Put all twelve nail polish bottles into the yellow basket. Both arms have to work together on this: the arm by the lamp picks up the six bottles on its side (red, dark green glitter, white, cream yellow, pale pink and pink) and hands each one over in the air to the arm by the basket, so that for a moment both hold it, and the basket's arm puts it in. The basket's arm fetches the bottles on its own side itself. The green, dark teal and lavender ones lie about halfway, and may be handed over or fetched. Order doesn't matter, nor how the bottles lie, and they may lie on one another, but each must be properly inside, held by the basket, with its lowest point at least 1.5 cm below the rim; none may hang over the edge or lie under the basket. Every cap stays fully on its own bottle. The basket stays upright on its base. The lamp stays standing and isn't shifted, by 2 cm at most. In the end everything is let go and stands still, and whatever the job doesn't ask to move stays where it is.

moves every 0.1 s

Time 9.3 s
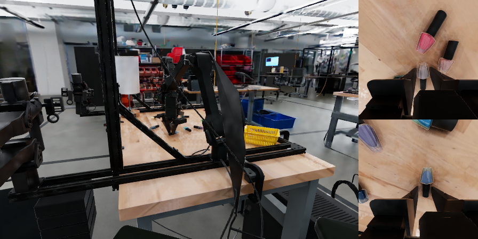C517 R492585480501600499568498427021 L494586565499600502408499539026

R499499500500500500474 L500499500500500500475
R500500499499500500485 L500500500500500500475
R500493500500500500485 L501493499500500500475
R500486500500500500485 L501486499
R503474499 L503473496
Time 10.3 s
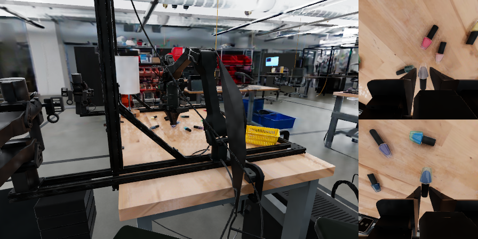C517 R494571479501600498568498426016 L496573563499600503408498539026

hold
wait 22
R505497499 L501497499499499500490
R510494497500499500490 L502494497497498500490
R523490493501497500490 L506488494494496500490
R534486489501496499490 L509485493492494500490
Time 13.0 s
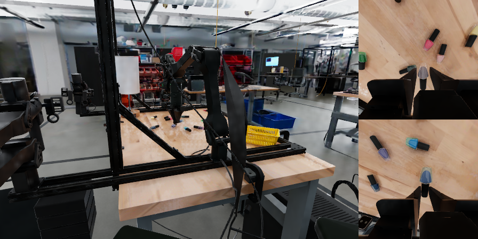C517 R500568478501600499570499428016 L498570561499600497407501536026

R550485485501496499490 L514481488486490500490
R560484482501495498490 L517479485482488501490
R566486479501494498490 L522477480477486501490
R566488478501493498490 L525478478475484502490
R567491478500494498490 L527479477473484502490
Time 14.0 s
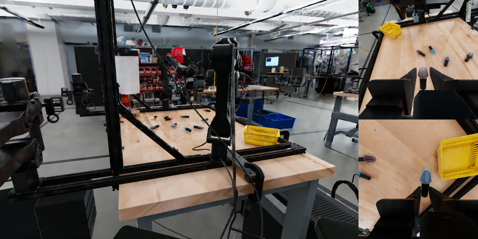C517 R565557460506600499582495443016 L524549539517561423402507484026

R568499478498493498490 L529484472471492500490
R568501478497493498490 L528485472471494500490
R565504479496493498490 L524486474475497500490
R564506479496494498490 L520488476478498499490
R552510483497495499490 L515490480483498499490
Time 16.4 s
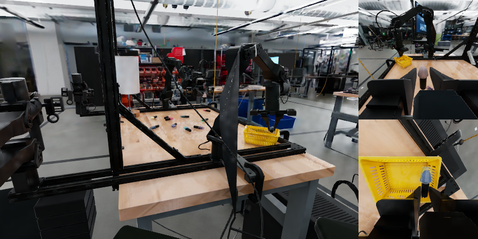C517 R606571448508599494590490458016 L540541521526513404404499473026

R500529501
R500525500
R500517499
R500511499
R500505499
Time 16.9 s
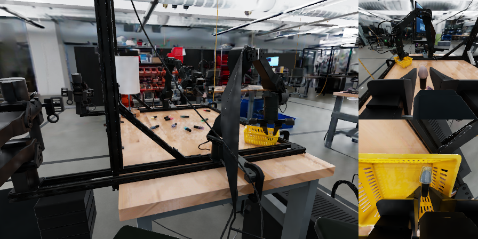C517 R606580448508599493590490458016 L540541521526513404404499473026

R499502501
hold
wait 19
R500500500500499499514
R501499500500499499509
R500500500500500500507
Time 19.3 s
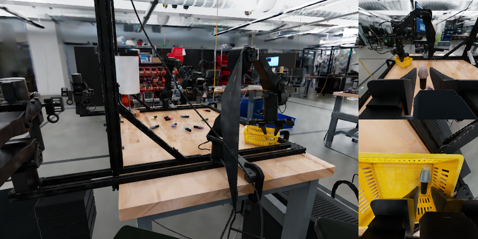C517 R606581448509599494590489459024 L540541521526513404404499473026

hold
R500494500
R500487499
R500475499
R500467500
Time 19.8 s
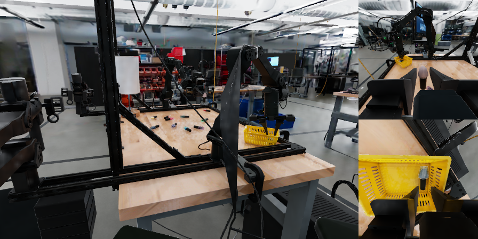C517 R606574448509599493590489459024 L540541521526513404404499473026

R495465506505499497500
R488468511510497494500
R475472523519494491500
R465472534526492489500
R457476541529490489500
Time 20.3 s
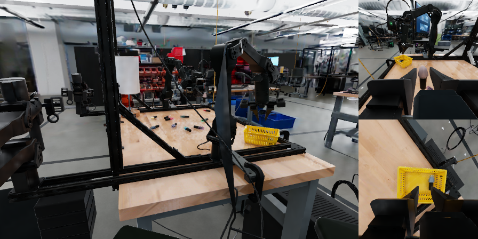C517 R595559459521595524592489464024 L540541521526513404404499473026

R454479544530488491500
R453483544530487494500
R453484545530485495500
R452485546529484497500
R452487547528483498500
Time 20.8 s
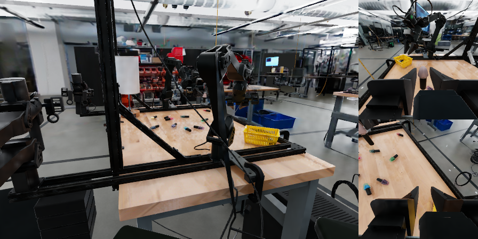C517 R571550480515568572598496483024 L540541521526513404404499473026

R452489547527481500500
R453490547526480501500
R456492547525480502500
R457493547524480502500
R467497540518483502500
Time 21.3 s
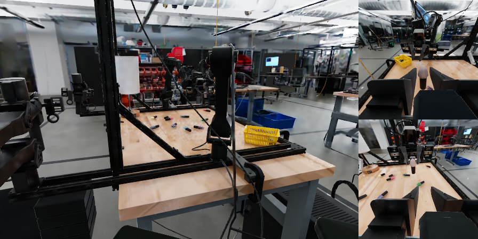C517 R549546503485530594599500516024 L540541521526513404404499473026

R476499533514486502500
R486501523508492501500
R492501516504496500500
R498502508
R500500503
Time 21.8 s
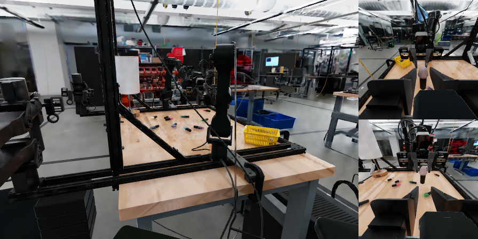C517 R543547512474520595597500526024 L540541521526513404404499473026

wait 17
L499498500
hold
hold
hold
hold
hold
hold
R497499510501500500514
R495500520500500500514
R493501527500500500509
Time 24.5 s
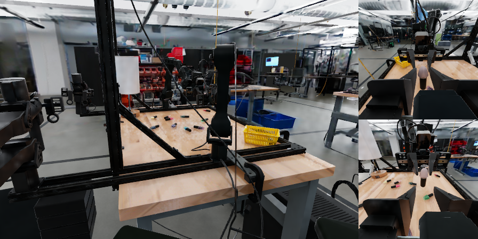C517 R541547517474520594596500526037 L540541521526513404404499473026

R492502529
R494504521
R497501514
R499500506
R500501502
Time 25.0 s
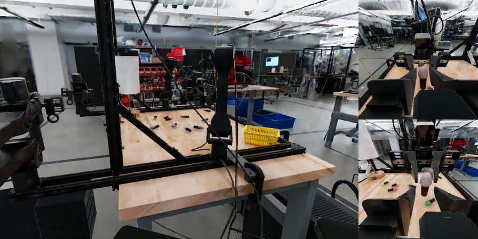C517 R539548525474520594596500526037 L540541521526513404404499473026

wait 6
L500502500
hold
hold
R499501499500500501462
R500501499500500501462
R501500500500500500475
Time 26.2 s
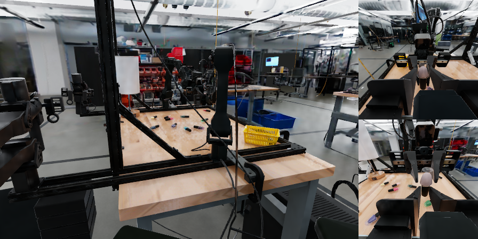C517 R539548525474520594596501526016 L540540521526513404404499473026

R501501500500500500485
R500498501500500500485
R501500500500500500485
hold
hold
hold
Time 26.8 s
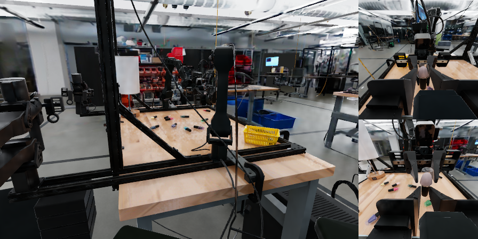C517 R539548525474520594596501526016 L540541521527513405404499473026

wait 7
L499501500500500500521
L501500501500500500521
L501501501500500500518
hold
R501499494 L498499506
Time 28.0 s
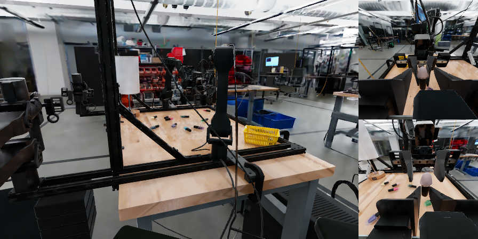C517 R539548525474520594596501526016 L540540522526513404404499473045

R502498488 L498499512
R509496473496504499490 L492501524506500497500
R515496462492507499490 L489502534511500493500
R526499450483513499490 L483508541523503485500
R532500445478517499490 L478514542532507479500
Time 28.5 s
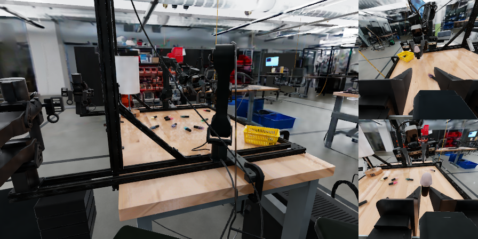C517 R547546508486535593599502514016 L533541536526530408404518478045

R538504442473519499490 L475521539538513476500
R541506443472519499490 L477521535537516476500
R542504445471518500490 L476522531537522477500
R543508446469518502490 L477523529537525479500
R543509447469516504490 L479523526536529481500
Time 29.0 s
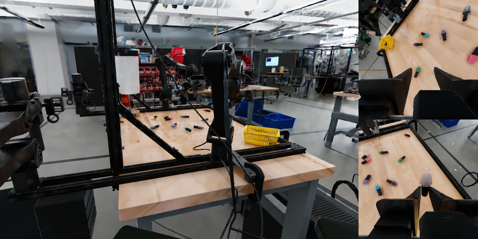C517 R569549480512577563598499482016 L521552552517575437420548536045

R543511446468515505490 L479525524535531484500
R542512448468513508490 L480526522533534488500
R542513449467512510490 L481526521532537490500
R541516452468511513490 L483526518530538493500
R539518454469509515490 L484527516528538495500
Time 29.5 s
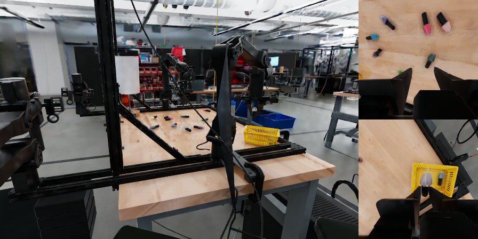C517 R590556456506599509593498463016 L511565562503598480471520594045

R531520464475507514490 L489525512523531498500
R524519473480505513490 L492522509518525500500
R514516485487503508490 L496517504511515501500
R507513493493501505490 L498513502505508501500
R502507498 L499507501502503500500
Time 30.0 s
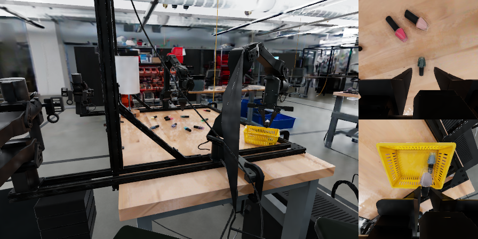C517 R599564446490598482591501458016 L508573565499600502501498600045

R501503500 L500503501
hold
hold
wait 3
R499508500 L500505501
R500514501501501499490 L501511500500502501500
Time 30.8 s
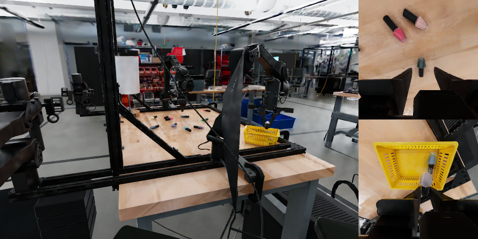C517 R599566446490598482591502458016 L508575565499600503502497600045

R500525500 L502519500
R500531501 L502524500499502500500
R500530500 L501522501
R500524500 L501519500
R500516499 L500512500
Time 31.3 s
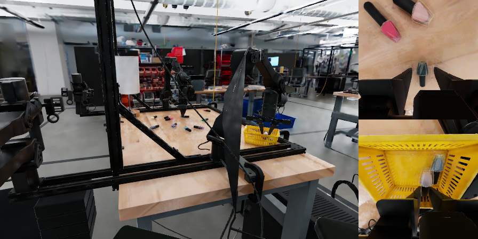C517 R599580446491598483590501457016 L508585566499600502505498600045

R500510499 L501508499
R500504499 L501503500
hold
hold
hold
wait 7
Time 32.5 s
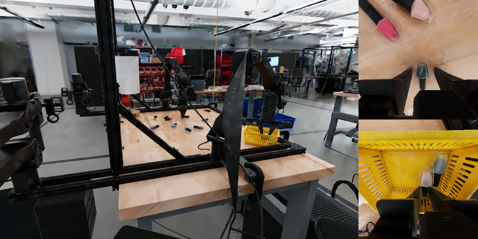C517 R599581446491598483590501457016 L508586566499600502505498600045

R500501500500500500514 L500500500500500500460
R501500500500500500509 L500499499500500500460
R499500500500500501507 L500500499500500500468
L500500500500500500475
R500492501 L500493500500501500475
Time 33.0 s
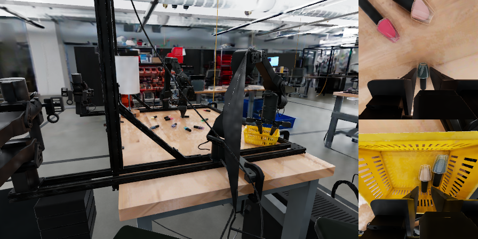C517 R599580446490598483590501457024 L508586565499600502505498600025

R501483501 L500487500501500500475
R498468503 L503474496
R497456505 L503465495
R495463507 L504471494
R494477505 L504482495
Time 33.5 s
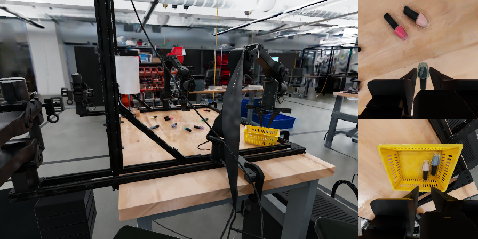C517 R597565448490598483590502457024 L509574564499600503505498600025

R497491503 L502492497
R500497502 L501497499
hold
hold
hold
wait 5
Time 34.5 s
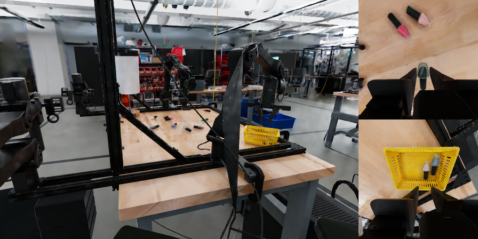C517 R597564449490598483590502457024 L510572563499600502505498600025

R497498503501500499514 L501496499498498500490
R496496505502500498514 L502492497496495500490
R491493511505499496509 L505485492491487499490
R488490516508498495500 L508481488487481499490
R481486525513496492500 L512477483480472501490
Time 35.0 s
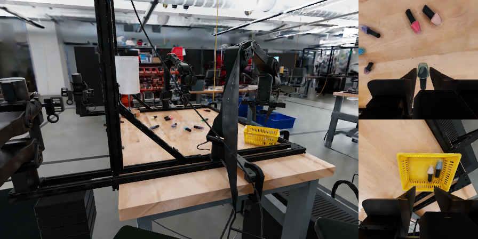C517 R593560454496600491591500459038 L513566560502599488484512598025

R476485529516496490500 L515475480475467502490
R472485534520495489500 L517475477472464505490
R470485536523494489500 L518479476471464508490
R467487536525492491500 L519480475469465512490
R468486537526491491500 L518481475467467514490
